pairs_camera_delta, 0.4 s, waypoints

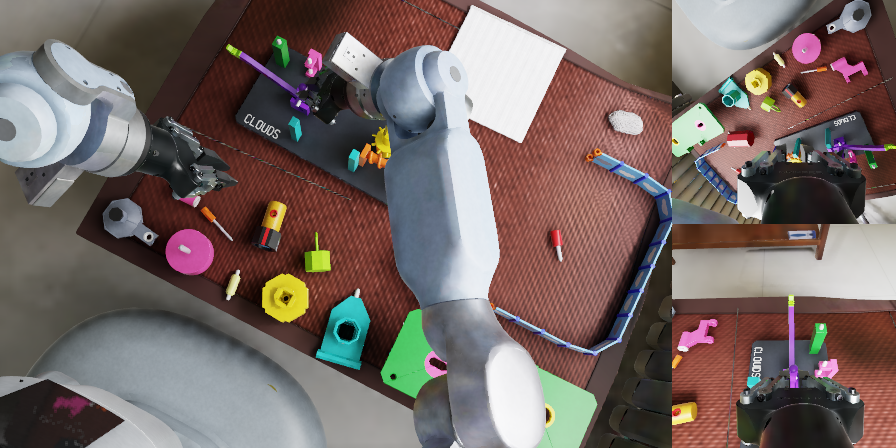R -50 -196 1087, -50 -15 85, 48 -87 13, 11. L -130 -58 879, 43 12 89, -48 -81 34, 21. Camera 1118, 0 -15 -99

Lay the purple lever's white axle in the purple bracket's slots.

R: position x=+0 y=+0 z=+2 rotation rx=+0.7 ry=-0.3 rz=-0.1 grip=-11 | L: position x=+0 y=+0 z=+0 grip=+1
